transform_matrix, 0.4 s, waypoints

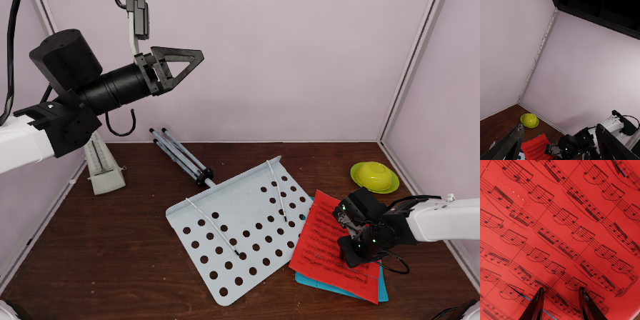R 232 -280 18, 31 6 -95, 25 -97 2, 35. L 321 80 490, 37 -90 22, -87 -25 42, 75. Camera -163 0 661, 77 0 -63, 0 -100 0
right matrix: 0.917 0.250 0.312 0.232 0.244 -0.968 0.056 -0.280 0.316 0.025 -0.948 0.018; gripper: 0.035
left matrix: 0.326 -0.870 0.369 0.321 0.345 -0.253 -0.904 0.080 0.880 0.422 0.218 0.490; gripper: 0.075

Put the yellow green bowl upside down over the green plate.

right matrix: 0.928 0.237 0.288 0.235 0.226 -0.972 0.069 -0.264 0.296 0.001 -0.955 0.014
left matrix: 0.326 -0.869 0.371 0.321 0.346 -0.256 -0.903 0.080 0.880 0.423 0.217 0.490; gripper: 0.076
